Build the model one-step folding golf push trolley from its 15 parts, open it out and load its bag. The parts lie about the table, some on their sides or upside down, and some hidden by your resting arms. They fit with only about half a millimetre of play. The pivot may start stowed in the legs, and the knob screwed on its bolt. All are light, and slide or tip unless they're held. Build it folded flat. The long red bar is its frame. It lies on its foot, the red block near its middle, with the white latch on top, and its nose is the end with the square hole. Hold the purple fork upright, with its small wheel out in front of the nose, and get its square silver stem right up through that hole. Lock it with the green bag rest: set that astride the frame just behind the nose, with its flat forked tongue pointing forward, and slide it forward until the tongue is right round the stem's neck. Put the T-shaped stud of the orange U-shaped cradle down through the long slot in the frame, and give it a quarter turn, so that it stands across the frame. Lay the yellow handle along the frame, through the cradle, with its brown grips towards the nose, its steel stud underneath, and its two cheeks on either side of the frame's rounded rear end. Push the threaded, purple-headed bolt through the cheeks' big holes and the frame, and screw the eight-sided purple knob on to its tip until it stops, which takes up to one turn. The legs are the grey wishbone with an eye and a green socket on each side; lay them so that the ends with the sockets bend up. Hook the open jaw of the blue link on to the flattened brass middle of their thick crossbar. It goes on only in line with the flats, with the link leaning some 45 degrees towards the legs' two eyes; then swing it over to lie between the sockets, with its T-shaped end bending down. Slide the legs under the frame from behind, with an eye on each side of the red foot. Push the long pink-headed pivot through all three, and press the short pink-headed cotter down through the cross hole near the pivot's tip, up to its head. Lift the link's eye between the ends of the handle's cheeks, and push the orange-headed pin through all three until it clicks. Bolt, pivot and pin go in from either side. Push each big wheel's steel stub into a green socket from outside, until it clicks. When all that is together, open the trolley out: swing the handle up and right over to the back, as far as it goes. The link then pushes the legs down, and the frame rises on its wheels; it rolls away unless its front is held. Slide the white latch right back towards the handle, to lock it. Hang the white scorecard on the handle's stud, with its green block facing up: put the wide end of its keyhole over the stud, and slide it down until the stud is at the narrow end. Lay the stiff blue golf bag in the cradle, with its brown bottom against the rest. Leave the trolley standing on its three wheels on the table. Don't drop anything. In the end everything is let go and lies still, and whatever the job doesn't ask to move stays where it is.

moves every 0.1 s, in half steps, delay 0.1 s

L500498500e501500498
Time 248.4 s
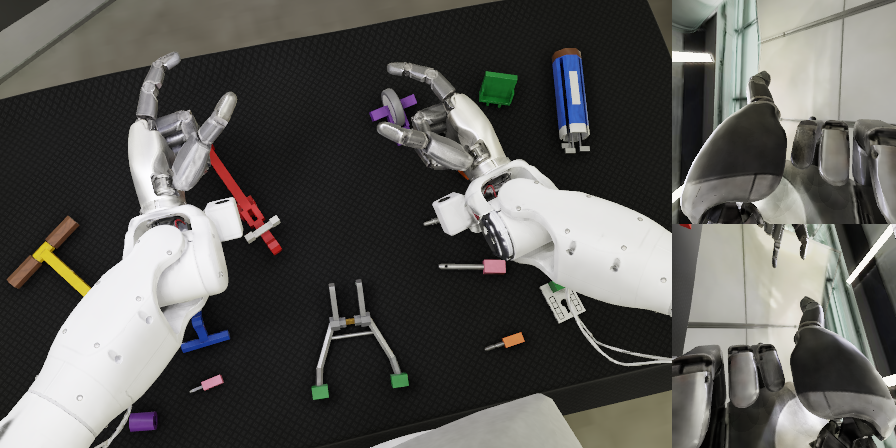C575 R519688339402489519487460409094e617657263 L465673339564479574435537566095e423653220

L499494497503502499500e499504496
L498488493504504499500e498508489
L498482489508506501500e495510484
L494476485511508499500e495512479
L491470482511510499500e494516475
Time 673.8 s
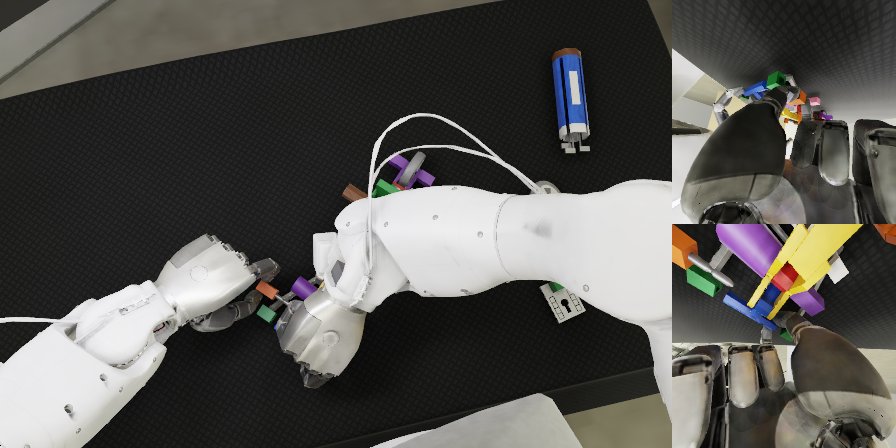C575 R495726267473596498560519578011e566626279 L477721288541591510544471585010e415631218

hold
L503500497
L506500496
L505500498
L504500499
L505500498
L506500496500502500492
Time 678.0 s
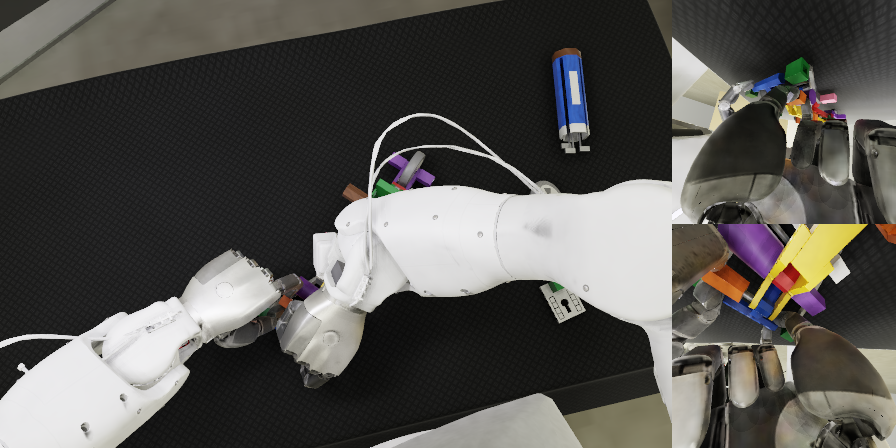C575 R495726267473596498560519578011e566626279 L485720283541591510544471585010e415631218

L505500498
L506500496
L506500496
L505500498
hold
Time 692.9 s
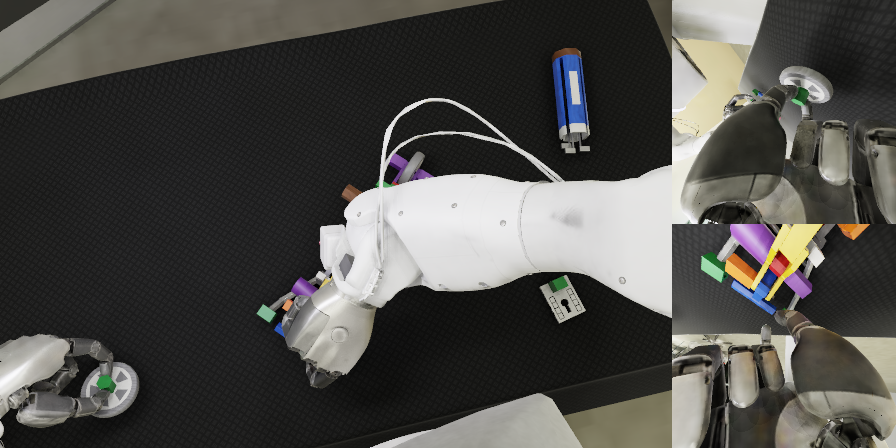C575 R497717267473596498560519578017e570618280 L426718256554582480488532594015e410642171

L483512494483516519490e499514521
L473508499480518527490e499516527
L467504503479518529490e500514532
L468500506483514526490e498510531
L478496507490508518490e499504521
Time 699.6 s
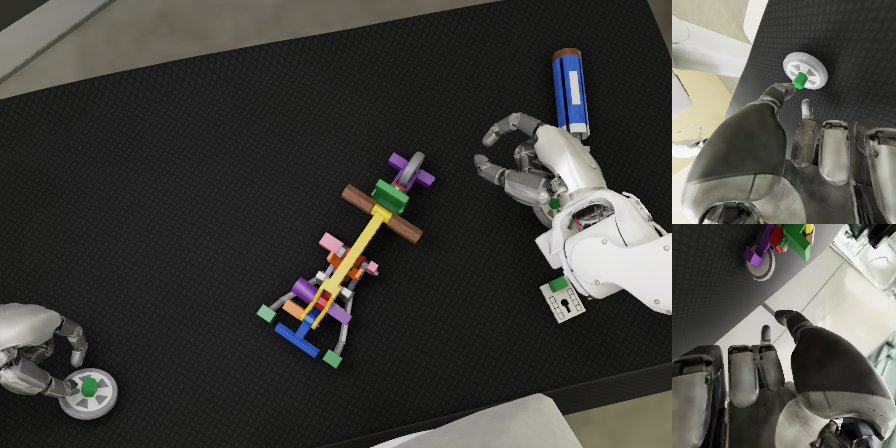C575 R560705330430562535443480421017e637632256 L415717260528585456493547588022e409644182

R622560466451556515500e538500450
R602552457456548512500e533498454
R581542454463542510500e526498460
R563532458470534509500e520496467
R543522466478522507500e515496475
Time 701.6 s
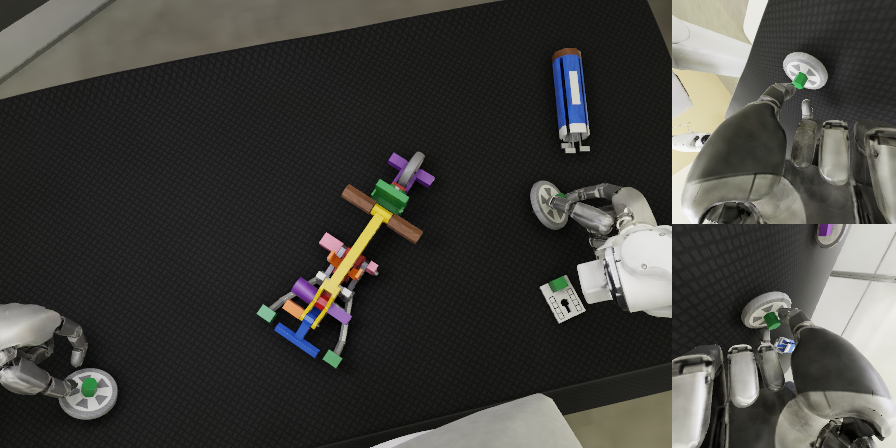C575 R584725320440570538420446473028e642633249 L415717260528585456493547588022e409644182

R496500505
hold
R500500500500500500471
R500500500500500500471
R501502498500500500485
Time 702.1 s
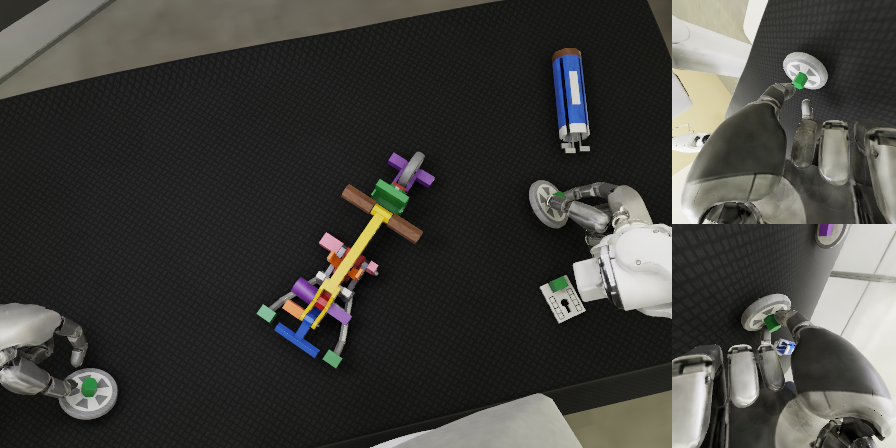C575 R583724321440570538420446473018e641632251 L415717260528585456493547588022e409644182

R501502498500500500485
R501502498498500499485
R501490498
R501478498
R499474502
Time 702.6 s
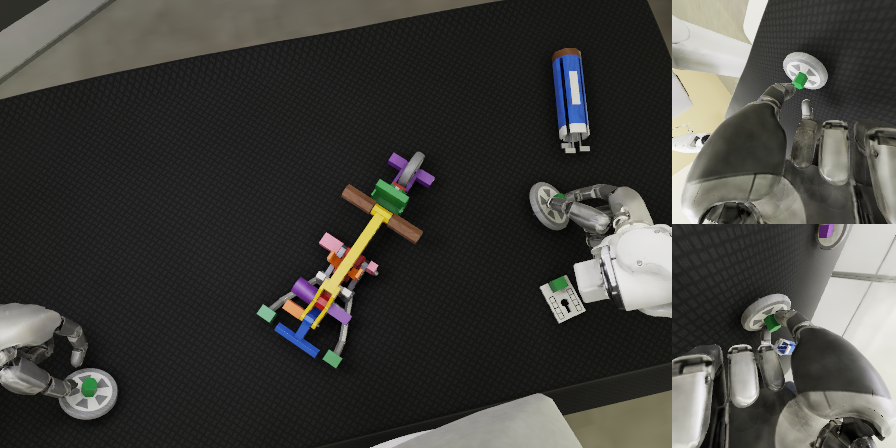C575 R583722320440571537420446473018e642632250 L415717260528585456493547588022e409644182

R499474502
R501470504
R501474504
R501486503
R499494502e498488506
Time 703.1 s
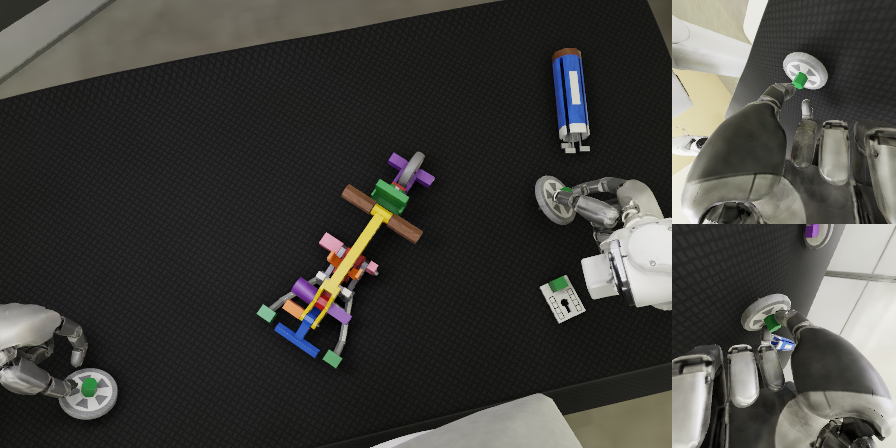C575 R583717320440570538420446473018e643629248 L415717260528585456493547588022e409644182

Re496490507
R498494506
hold
hold
hold
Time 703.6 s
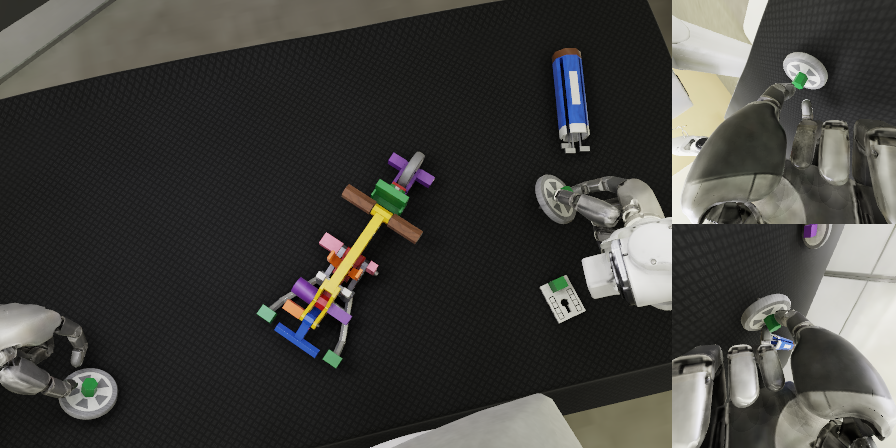C575 R583717320440570538420446473018e643628248 L415717260528585456493547588022e409644182

hold
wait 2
L502502501503500499500e501500498
L509504503505500498500e501502492
L521504505510498495500e503506486
L531504509515496493500e503506478
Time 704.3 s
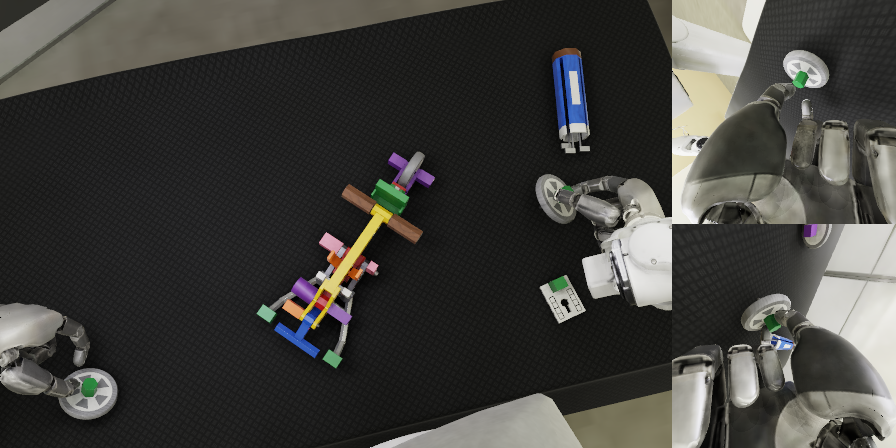C575 R583717320440570538420446473018e643628248 L418718261530587460494544590022e409644180

L535504508518494491500e505506474
L539500509520490490500e505506468
L540496507520488490500e505502466
L538492507520486490500e505500466
L535486508518484489500e505496466
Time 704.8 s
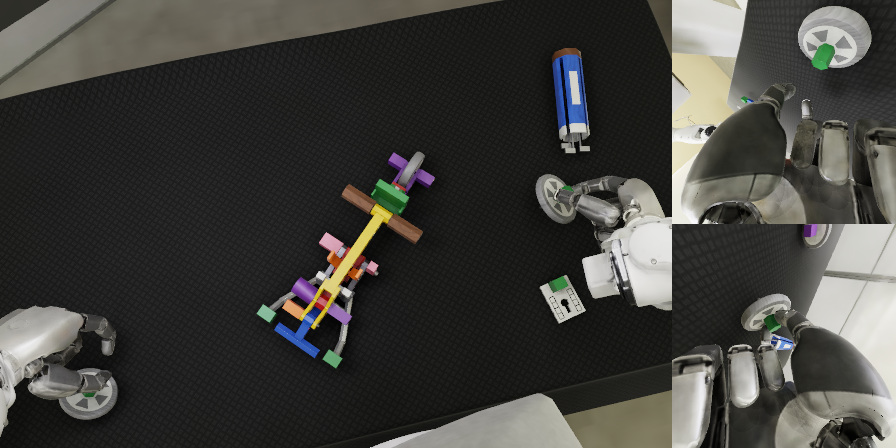C575 R583717320440570538420446473018e643628248 L428716264540589480488527596022e411645173

L532482507518482489500e505494468
L525480507516482491500e505492468
L522480503513484492500e505490472
L518480504511484493500e504488476
L512484502508486494500e502488482
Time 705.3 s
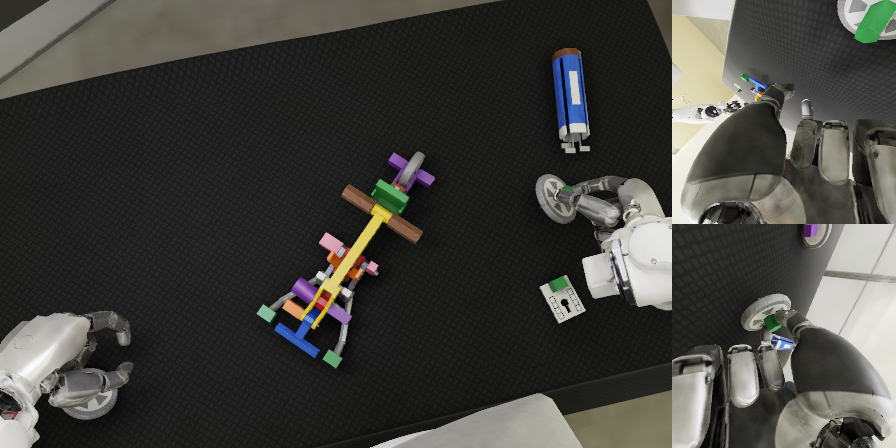C575 R583717320440570538420446473018e643628248 L435711266549587500474515595022e412643165

L510486501508490496500e503492486
L506492500503494497500e501496492
Le501498498
hold
hold
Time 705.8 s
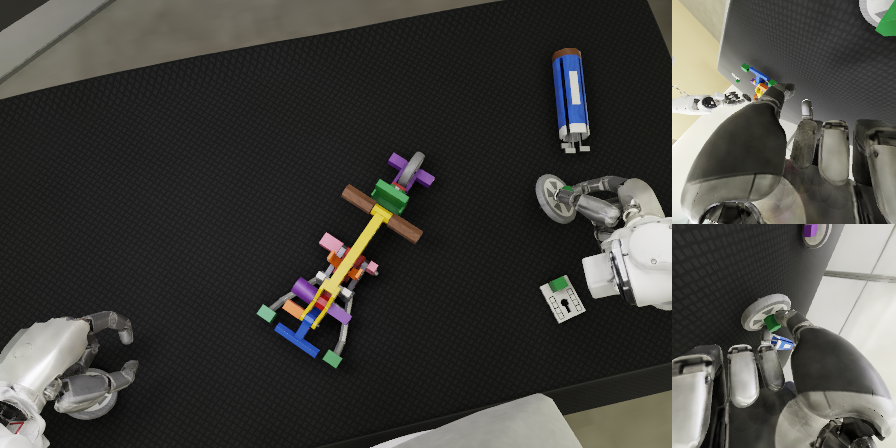C575 R583717320440570538420446473018e643628248 L436709266551586505470512594022e413642161

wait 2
L499504502503496499500e504504495
L496514501508482494500e511514481
L485524495513466492500e522520461
L468532483516452491500e532522445
L450534468516442491500e539518435
L435532450511436493500e545510431
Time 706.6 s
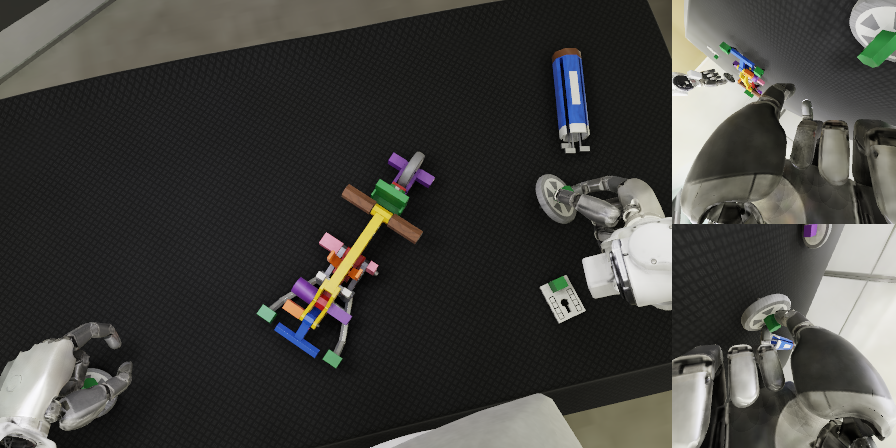C575 R583717320440570538420446473018e643628248 L429715263549580534439504579022e418645152

L429526437508438496500e544500435
L437520438504450499500e537494447
L458512456502470501500e524494468
L485504482500490500500e508498488
hold
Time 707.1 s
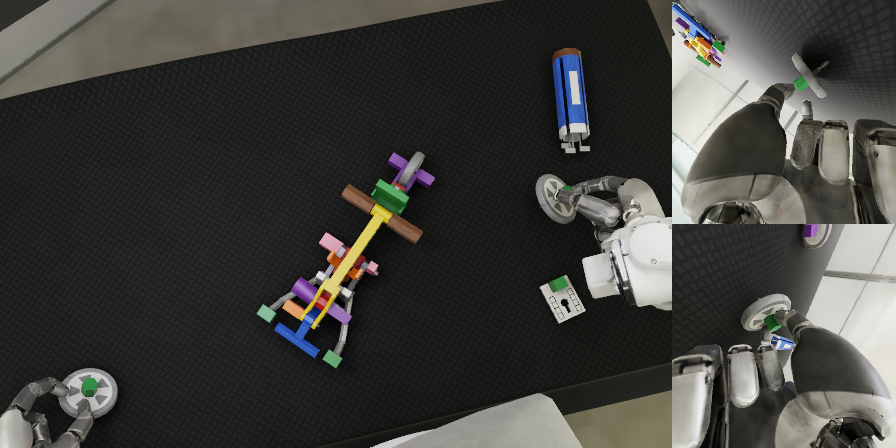C575 R583717320440570538420446473018e643628248 L416719251533578553414502551022e426646141

hold
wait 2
L504510506500500500507
L509520511502500501507
L508518513
L506514513
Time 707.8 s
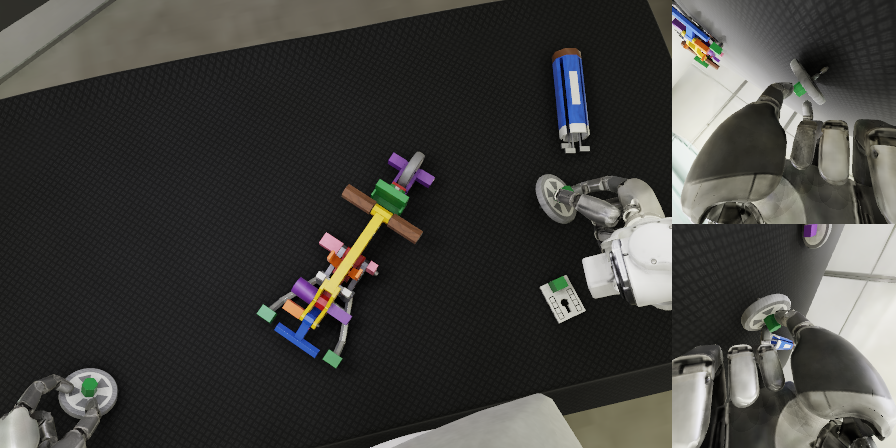C575 R583717320440570538420446473018e643628248 L417722253533578553414502551028e426647142

L504512512
L505512510
L505512510
L502506507
hold
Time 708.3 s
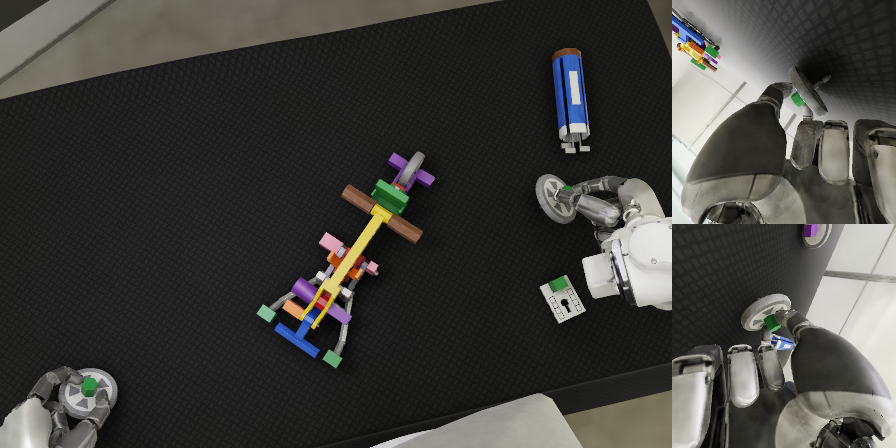C575 R583717320440570538420446473018e643628248 L418725255533578553414502551028e425650145

hold
L500500500500500500471
L500500500500500500471
L500500500500500500487
L500500500500500500487
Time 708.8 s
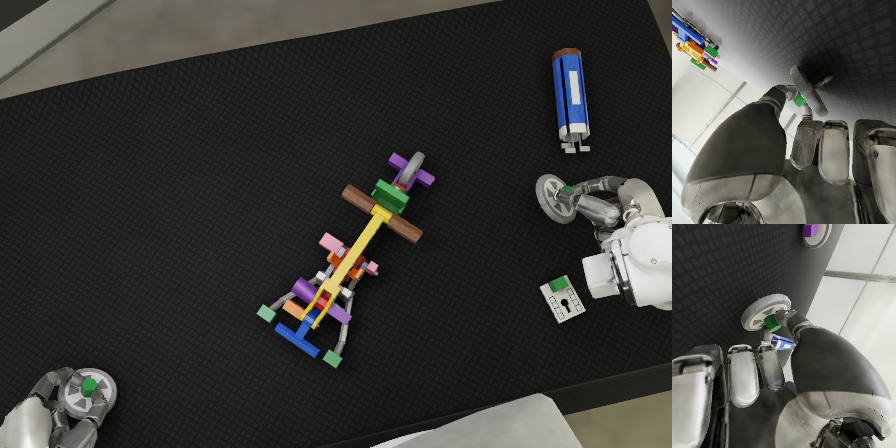C575 R583717320440570538420446473018e643628248 L418725255533578554414501551015e425650144

L500500500500500500487
L500488500
L500476500
L501478498
L501478498
L501476498
L501478498
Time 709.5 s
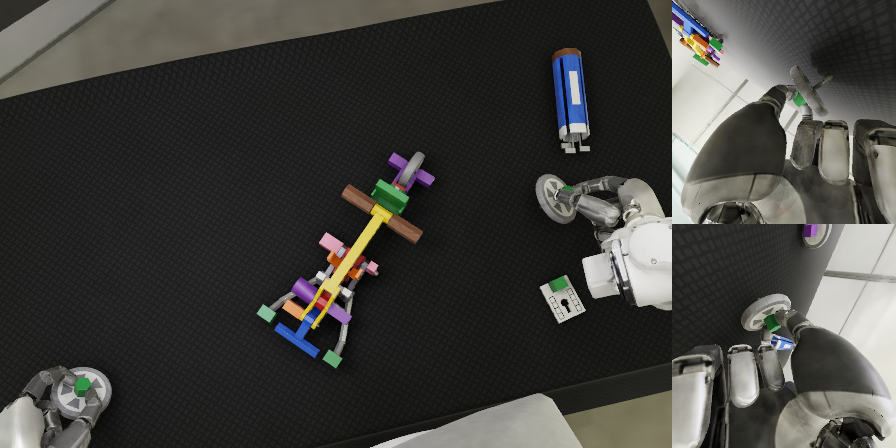C575 R583717320440570538420446473018e643628248 L418718255533578554414501551015e425647143

L502490501
hold
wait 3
Le500500500
L505500504501498496490e499504502
L512502508501498492490e501508504
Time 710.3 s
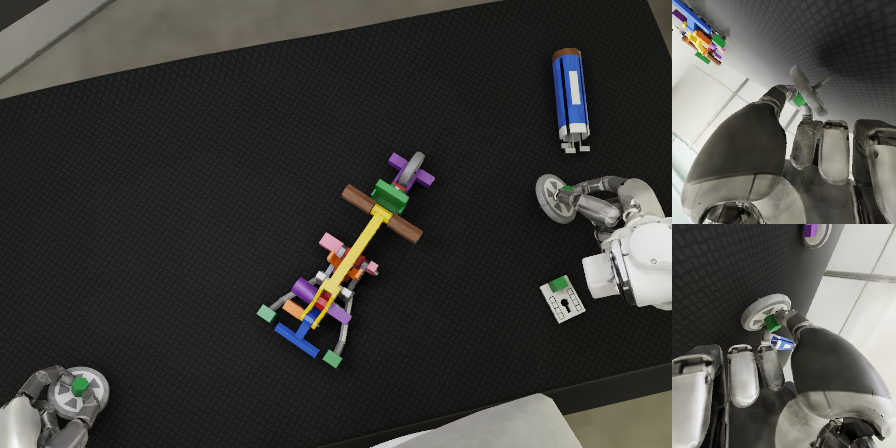C575 R583717320440570538420446473018e643628248 L419717256534577554414502551015e425647143

L516502514502496488490e502514507
L523502520506494483490e504520508
L528500524507494481490e502522511
L534498529506494477490e502526513
L541498535507492473490e502530518
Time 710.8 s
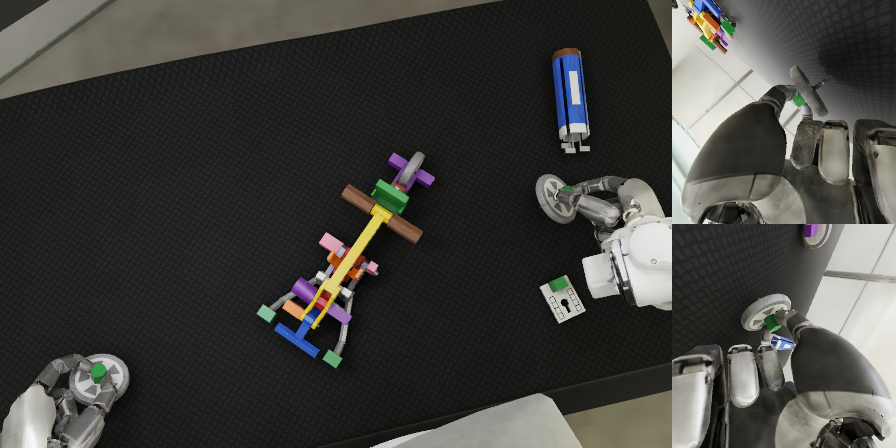C575 R583717320440570538420446473018e643628248 L426718261544568559413515547015e425652146

L550496540506492470490e503532522
L556494547507494468490e504534527
L563490551508496465490e502536532
L570486554507496462490e502536537
L579482555505498461490e503536541
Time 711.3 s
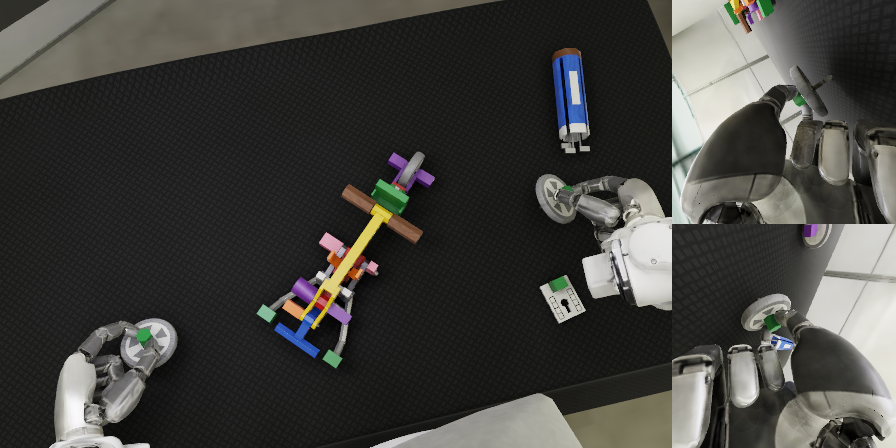C575 R583717320440570538420446473018e643628248 L443716274559548565420540544015e426661154

L586478557504500459490e501536547
L594472558502504458490e500534555
L601466558502506458490e501532559
L606462554499508460490e501528566
L612456549497514461490e499522571
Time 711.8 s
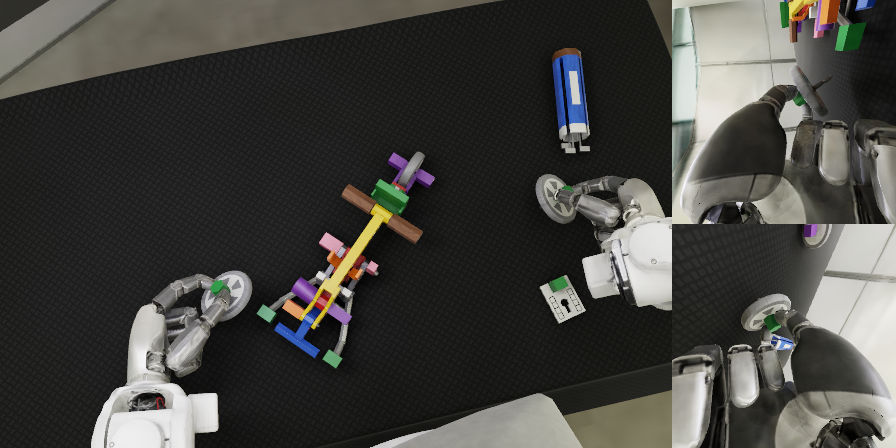C575 R583717320440570538420446473018e643628248 L469709289576520562444568547015e426670169

L618452543495518460490e497516577
L622450533492520463490e497510582
L622450525490522469490e499502584
L622452515486524472490e497494588
L617454504483526475490e497486588
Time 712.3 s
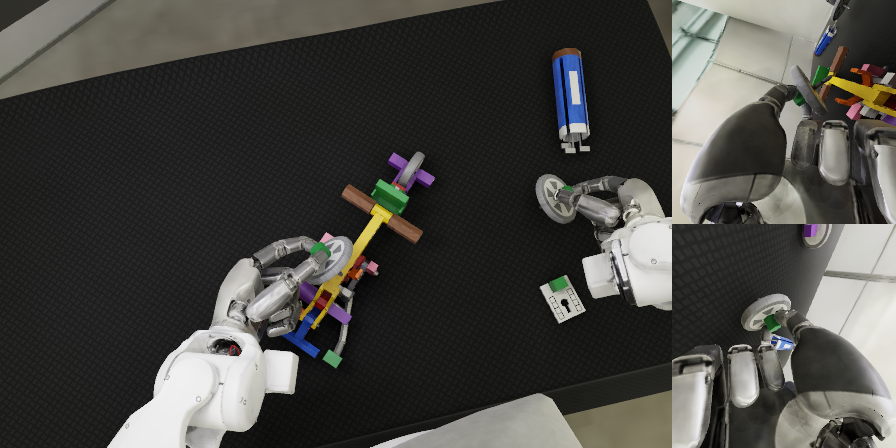C575 R583717320440570538420446473018e643628248 L503696296590497544480587546015e425671190

L610460494481528481490e497476588
L603468485481528487490e497466588
L591476476479528493490e498458586
L576486469475526498490e499448582
L563498465475524504490e499440578
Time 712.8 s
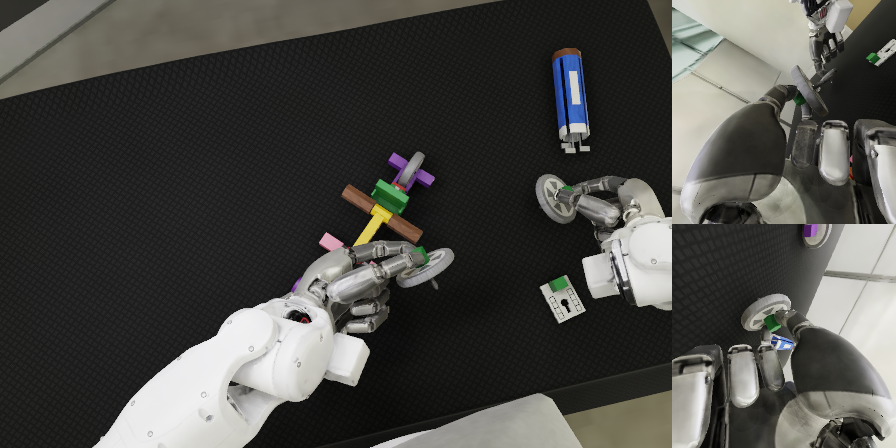C575 R583717320440570538420446473018e643628248 L530689290598493521501596528015e425661213

L546508465473522510490e501432572
L526514467473518516490e503426565
L507520468475514519490e504420556
L489526475473508522490e505414548
L470528483474504525490e507410541
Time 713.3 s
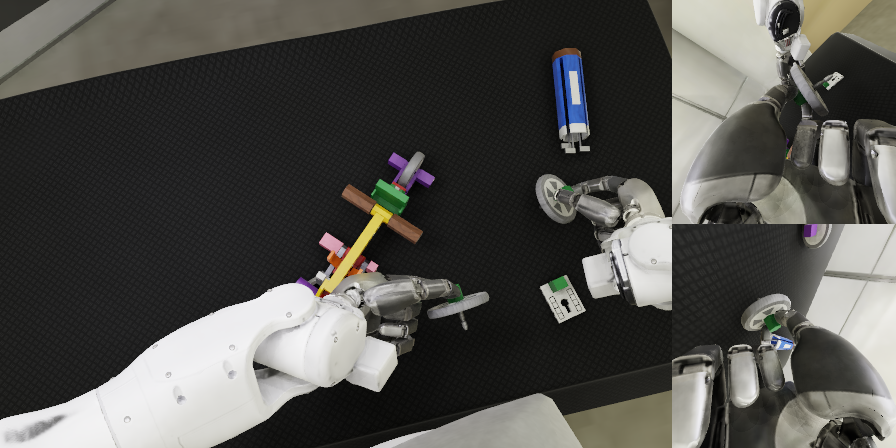C575 R583717320440570538420446473018e643628248 L535695281599511505489599502015e426641229

L455528489476500528490e508408532
L439524498478494528490e509408522
L427520504479488529490e510408514
L418514512481484530490e513408506
L409504517484480528490e515410501
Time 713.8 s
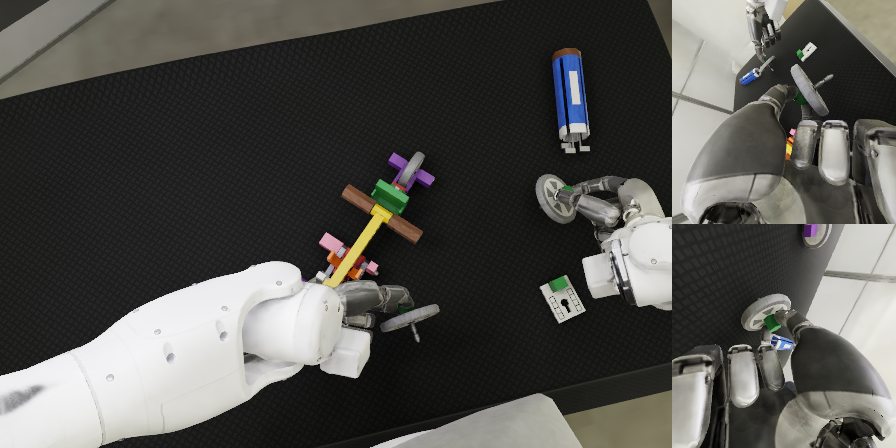C575 R583717320440570538420446473018e643628248 L518701280592538507464591478015e428617235

L404496520485478526490e513414492
L403488524488476523490e515420486
L402480526490472522490e515424482
L403474524493470521490e514430477
L406470521496472518490e515436474
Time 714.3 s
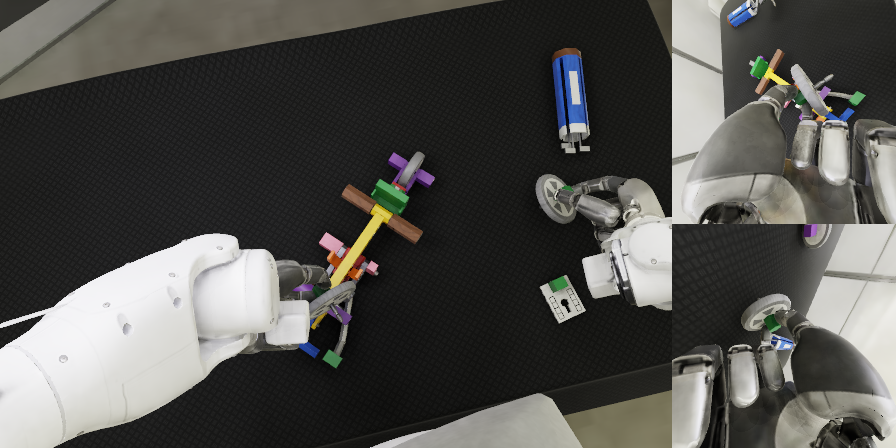C575 R583717320440570538420446473018e643628248 L491698286578558523454578457015e432596232

L413466519497472514490e514442473
L420462517498472512490e514448473
L427462515499474510490e514454473
L434464513501476509490e513460475
L444466510502480507490e510468476
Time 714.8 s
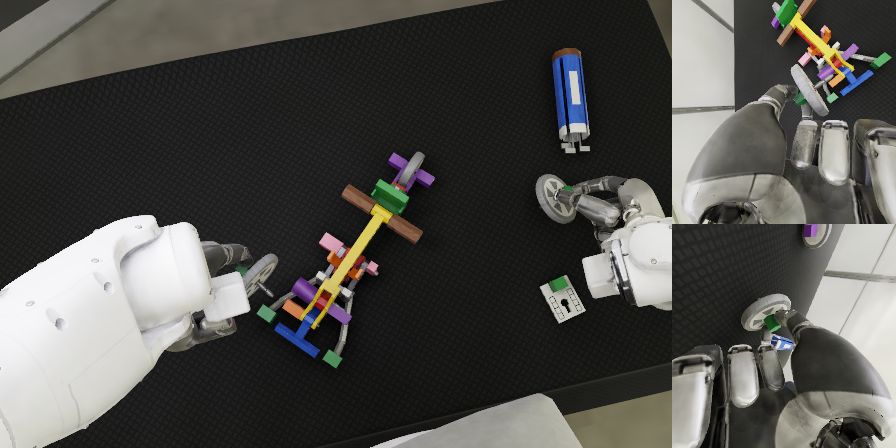C575 R583717320440570538420446473018e643628248 L470688290563566540459572444015e435582225

L453470507501484504490e509474480
L464476507501486504490e508480484
L475484504501490503490e506486489
L485492501501494503490e503492492
L496496501e501498498
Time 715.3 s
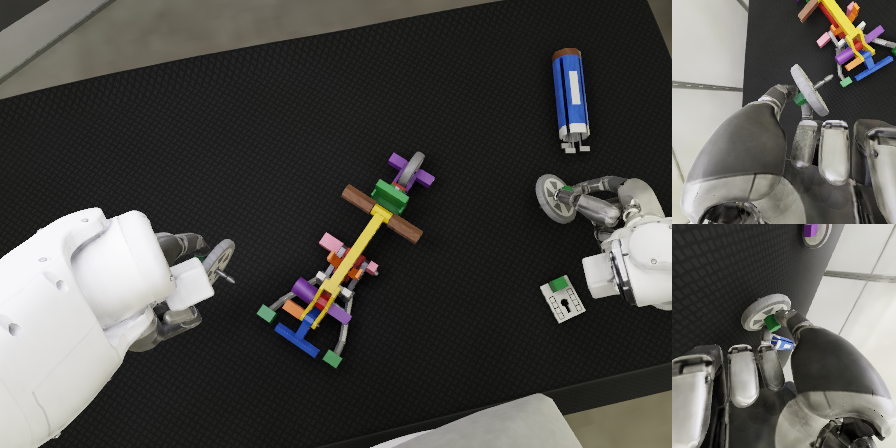C575 R583717320440570538420446473018e643628248 L462683291556568547463572441015e437577221

hold
hold
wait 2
L499510504e497508508
L499538508498502499490e492526523
L501572509496502499490e486550542
